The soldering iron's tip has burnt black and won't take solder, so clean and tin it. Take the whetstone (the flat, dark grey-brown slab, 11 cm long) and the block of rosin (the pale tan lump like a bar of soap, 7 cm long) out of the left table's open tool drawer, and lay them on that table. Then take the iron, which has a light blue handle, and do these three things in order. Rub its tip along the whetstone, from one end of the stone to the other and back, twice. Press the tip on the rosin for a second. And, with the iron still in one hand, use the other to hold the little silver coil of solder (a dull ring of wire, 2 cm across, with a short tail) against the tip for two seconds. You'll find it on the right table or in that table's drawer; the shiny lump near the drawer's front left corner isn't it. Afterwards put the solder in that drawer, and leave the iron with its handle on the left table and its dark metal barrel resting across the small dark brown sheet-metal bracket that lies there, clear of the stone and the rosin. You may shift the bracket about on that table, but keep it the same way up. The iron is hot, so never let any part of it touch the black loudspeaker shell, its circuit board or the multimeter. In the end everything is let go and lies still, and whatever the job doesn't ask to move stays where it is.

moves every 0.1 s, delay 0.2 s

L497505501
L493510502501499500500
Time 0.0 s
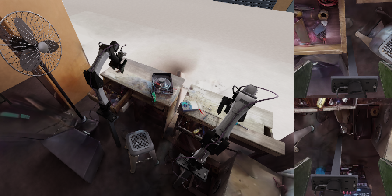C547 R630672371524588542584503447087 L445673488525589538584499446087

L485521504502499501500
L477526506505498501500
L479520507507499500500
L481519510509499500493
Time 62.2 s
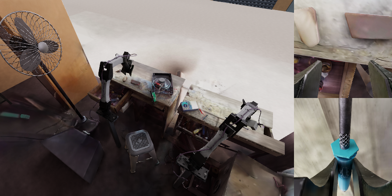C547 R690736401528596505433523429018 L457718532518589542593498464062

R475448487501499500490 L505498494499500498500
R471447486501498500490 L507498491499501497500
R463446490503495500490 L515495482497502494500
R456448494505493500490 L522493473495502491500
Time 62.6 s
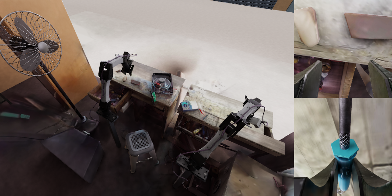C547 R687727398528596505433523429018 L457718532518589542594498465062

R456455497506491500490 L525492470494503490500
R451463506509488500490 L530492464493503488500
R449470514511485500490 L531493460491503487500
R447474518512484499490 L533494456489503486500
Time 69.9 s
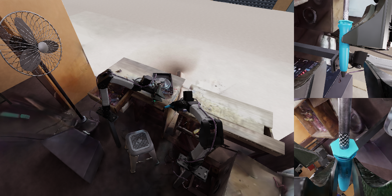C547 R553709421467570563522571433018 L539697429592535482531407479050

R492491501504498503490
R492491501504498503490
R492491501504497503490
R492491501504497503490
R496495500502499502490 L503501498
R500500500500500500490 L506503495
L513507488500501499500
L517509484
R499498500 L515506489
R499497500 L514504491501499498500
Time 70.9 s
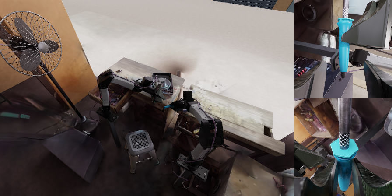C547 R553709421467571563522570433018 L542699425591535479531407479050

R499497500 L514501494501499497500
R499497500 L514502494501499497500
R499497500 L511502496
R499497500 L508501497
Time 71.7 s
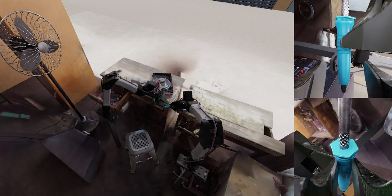C547 R553709421467571563522570433018 L547702418591533477529407478050

R499497500 L507502497
R500497500 L506501499
R500497500 L505500501
R500497500 L504500504
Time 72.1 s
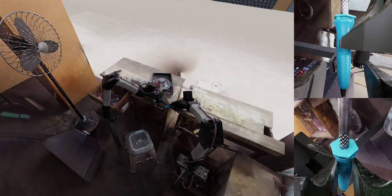C547 R553709421467571563522570433018 L548703416591534477529407478050

R499497500 L504499504
R499497500 L504500504
R500497500 L503500504
R500497500 L503500504
R499497500 L503500504
R499497500 L503500504
R500497500 L503500504
R500497500 L503500504
R500497500 L502500503
R499497500 L501501503
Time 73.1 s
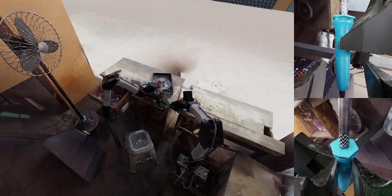C547 R553709421467571563522570433018 L548703416592533478529407478050

R500497500 L501501502
R500497500
R500497500
R499497500
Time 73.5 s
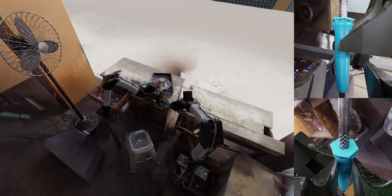C547 R553709421467571563522570432018 L549703416592533479529407478050

R499497500
R500497500
R500497500 L500500501500500500460
R499497500 L500500500500500500460
R499497500 L500500500500500500467
R499497500 L500498500500500500483
R499497500 L500498500500500500483
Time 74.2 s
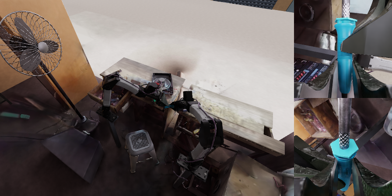C547 R553709421468571563522570432018 L549704417592534479529407478018

R499498500 L500498500500500500483
R499497500500500501527 L500498500
R499498500500500501527 L500498500
R499498500500500501523 L500498500
R499498500
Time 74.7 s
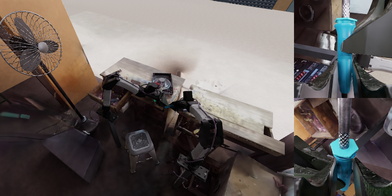C547 R553709421468571563522570432042 L549703417592534479529407478018

R499498500
R499498500
R499498500
R501494496
R503490493
R508480484 L497497504
R513470475 L495494508
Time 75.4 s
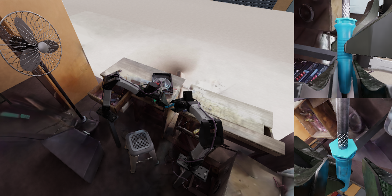C547 R553709420468571563522570432043 L549703417592534479529407478018

R512472479 L495493507
R522478483500497496500 L489485517
R531486486498495492500 L484477527
R528494488497495492500 L484474524
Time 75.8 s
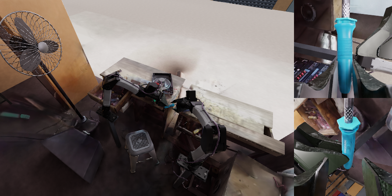C547 R558700416468570564521571433043 L548705420591536481533408479018

R531501493497493490500 L475471520503503500490
R533509498496491488500 L467473514504505503490
R540512504496491486500 L461475515505505506490
R544519508494491485500 L456477518506504508490
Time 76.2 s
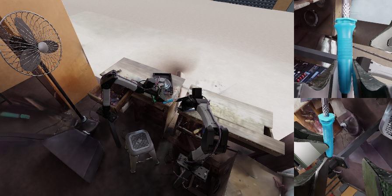C547 R569696416473572564529569434043 L542699428591539484536409479018

R542522507493490485500 L453482516507504510490
R543522507493490485500 L449487512507505513490
R531518503495491488500 L461493505505505511490
R532518503495492488500 L460495505505505512490
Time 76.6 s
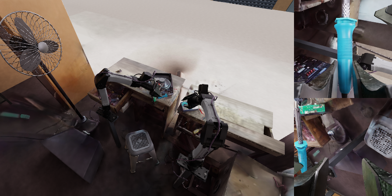C547 R581698420479576561539564434043 L533694435587547488543413475018

R536519504494492486500 L456496506505505513490
R545520509494493484500 L449494511506504514490
R537520505494494487500 L459491508505503510490
R537522503493494487500 L459492508505504510490
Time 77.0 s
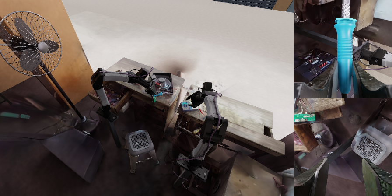C547 R592700425485579560551558436043 L521692440580559491554422470018

R539521503493493486500 L457497510505504512490
R547521508493493484500 L451499517506502514490
R538521503493495487500 L460498511505502511490
R538522502492494487500 L460498511505503511490
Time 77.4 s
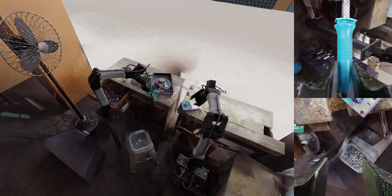C547 R602702429491581558560551438043 L512690445574567494562429467018

R540522502492494486500 L459500514506503512490
R548522507493494485500 L454501522506502513490
R538522503493495488500 L463501515505502511490
R538523502492495488500 L463504514504503511490
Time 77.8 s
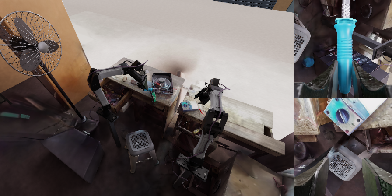C547 R611703432497582557567544440043 L504689451568573498568436464018

R540523503491494487500 L462506516504503512490
R548523507492494485500 L458507525505502514490
R539523501492495488500 L467507518503502512490
R539524499491495488495 L468511517502503513490
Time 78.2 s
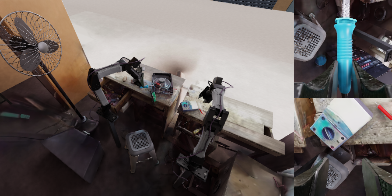C547 R622705436504582556574535443043 L495688459562579504573444462018

R541524501491494487495 L465515518501504514490
R548523507492494485500 L460515526502503515490
R539524501491496488500 L468512518501503512490
R538528499490496488500 L469513516501504513490
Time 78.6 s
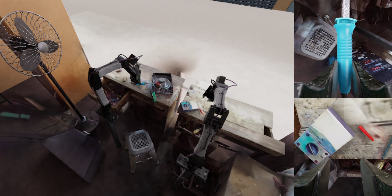C547 R634707441512582556581525446039 L487690469553584509579454460018

R539528500490495488500 L468514517501504514490
R545528504491495486500 L463516525502503515490
R537528499491496489500 L468514517500502513490
R531534496491497491500 L469516517500503514490
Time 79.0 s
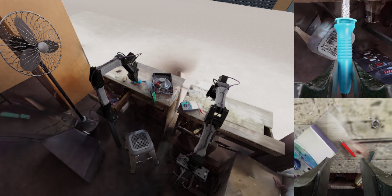C547 R644709444519581555585514449039 L480692478545588513583464458018

R527537497492497492500 L470517518500504515490
R529541501493497492500 L466520525500504516490
R527538502494498493500 L471518516499503514490
R523541501495499495500 L471519516499504514490
